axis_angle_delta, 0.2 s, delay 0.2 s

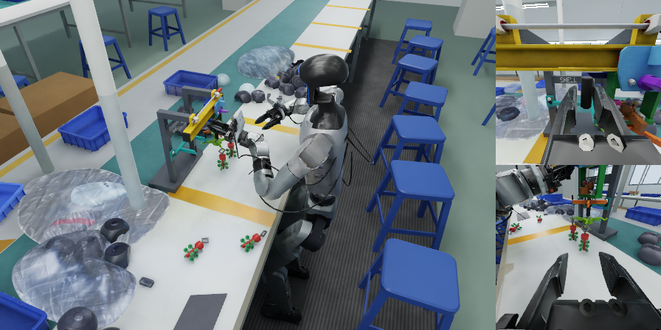R 254 -209 129, 60 78 -19, 79 -61 -1, 43. L 378 9 242, 97 -2 26, -2 -100 1, 18. Camera -34 966 893, 22 -75 -63, -96 -28 0

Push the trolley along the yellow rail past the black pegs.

right position: 0.0 0.0 0.0; rotation: 0.65 -0.58 0.50 0.1; gripper: 4.4
left position: 0.1 1.1 -0.2; rotation: 0.15 0.77 0.62 0.4; gripper: 1.8
